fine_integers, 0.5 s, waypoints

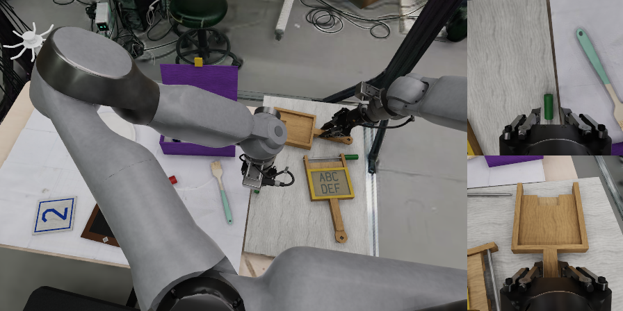R 573 -29 21, 6 53 -85, 99 -11 0, 22. L 360 155 35, 6 -2 -100, 11 99 -2, 30. Camera 6 173 872, 46 7 -88, 15 -99 0
57259,-2868,2103,-20200,-18090,-5774,2189,36016,15547,3486,1657,30781,-321,2980

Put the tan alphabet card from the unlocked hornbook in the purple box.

56920,-2785,3383,-20047,-18100,-5839,20,38792,17650,8629,1011,30851,-3666,3038
